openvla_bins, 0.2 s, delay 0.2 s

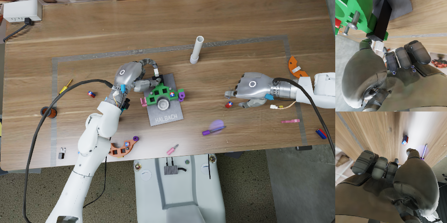R 253 -42 791, -4 14 99, 81 59 -5, 37, tips -56 -138 236, -56 -184 236, -27 -142 136, -6 -143 132, 16 -145 128. L -42 -144 807, 68 -7 73, -26 -96 14, 41, tips -51 144 228, -50 194 228, -21 153 128, -1 156 123, 20 157 118. Camera 888, 0 -16 -99

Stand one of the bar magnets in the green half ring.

128 128 128 128 128 128 97 128 128 128 128 128 128 128 128 128 128 128 128 128 128 128 128 128 128 128 128 128 120 128 128 128 128 128 128 128 128 128 128 128 128 128 128 128
